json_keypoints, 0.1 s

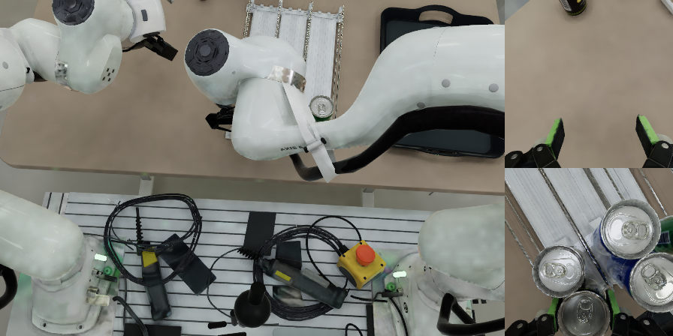R 308 23 99, 25 -18 -95, -56 -83 1, 53. L 475 246 94, 44 -15 -88, -52 -85 -11, 83. Camera -164 3 980, 36 1 -93, 5 -100 1
{"right": {"points": [278.1, 44.0, 213.3, 328.7, 53.0, 98.9, 288.2, -7.5, 99.4]}, "left": {"points": [422.2, 264.4, 199.7, 448.4, 202.4, 87.8, 502.0, 289.6, 99.5]}}

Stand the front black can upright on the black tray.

{"right": {"points": [278.2, 44.2, 237.0, 317.5, 36.7, 122.8, 299.6, 9.8, 122.9]}}
